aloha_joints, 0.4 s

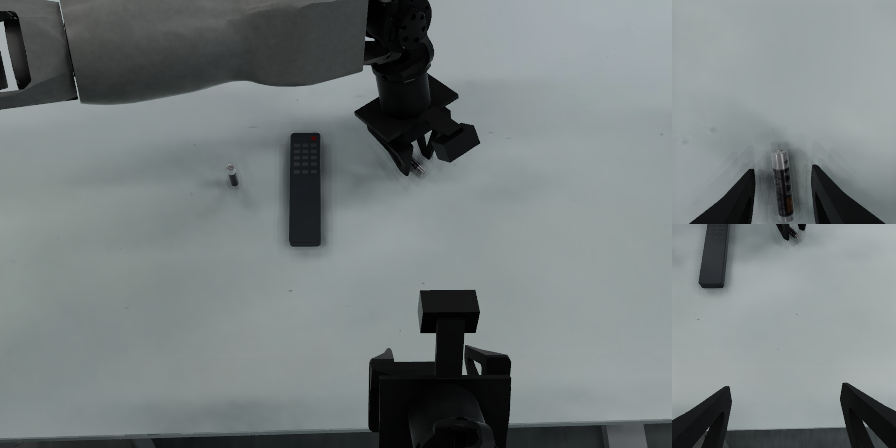R joints -48 -59 74 106 -55 -34 11, 558 -131 155, 36 57 -74, 84 -55 -1, 69. L joints 45 14 -41 -44 -29 13 73, 727 99 17, 0 -35 -94, -100 -3 1, 35. Camera 404 -213 805, 22 34 -91, 83 -55 0
[0.785, 0.242, -0.713, -0.764, -0.511, 0.219, 1.278, 0.38, -0.837, -1.030, 1.285, 1.854, -0.965, -0.591, 0.201, 0.77]

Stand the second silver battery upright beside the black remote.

[0.870, 0.195, -0.890, -0.741, -0.697, 0.343, 1.336, 0.40, -0.837, -1.030, 1.285, 1.854, -0.965, -0.591, 0.201, 0.78]
